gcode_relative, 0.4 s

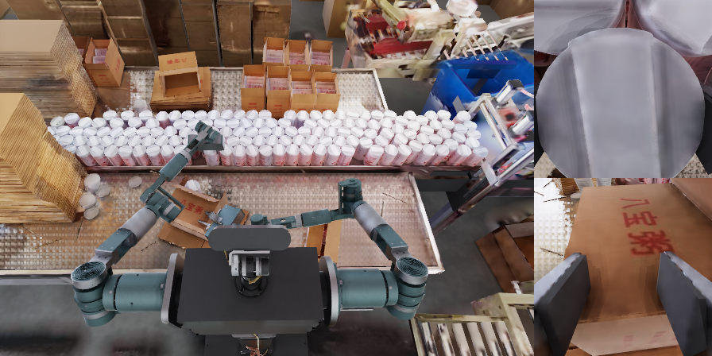R 364 202 165, 45 79 -41, 87 -50 0, 40. L 736 213 133, 31 0 -95, -1 -100 0, 62. Camera -179 -14 1314, 54 -3 -84, -2 -100 2

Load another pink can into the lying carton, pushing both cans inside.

T1 G91 G1 X-0.6 Y-0.2 Z0.0 A0.0 B0.0 C0.0 S40.0
T2 G91 G1 X-30.5 Y7.7 Z50.5 A0.4 B0.4 C-6.4 S20.9
